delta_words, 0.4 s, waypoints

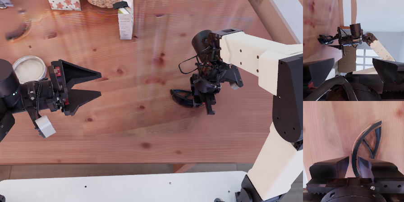R 188 691 292, -6 98 -19, -5 19 98, 19. L -81 513 251, 96 10 27, 10 -99 3, 86. Camera 725, 8 92 39, 100 -8 0

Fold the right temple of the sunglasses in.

R right 12 up 17 near 10 tipnear 4 cw 1 tipright 3 open 11 L right 0 open 2
